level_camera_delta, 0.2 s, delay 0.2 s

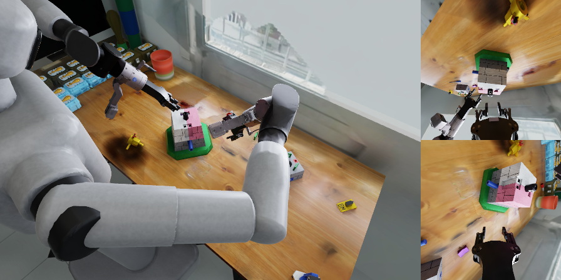R 65 624 547, -42 82 38, -36 -54 76, 50. L -124 531 583, 63 76 14, -34 11 93, 29. Camera 735, 0 78 62, 100 0 0

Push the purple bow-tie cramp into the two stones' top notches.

R543511487493489468501 L484496519477475509501
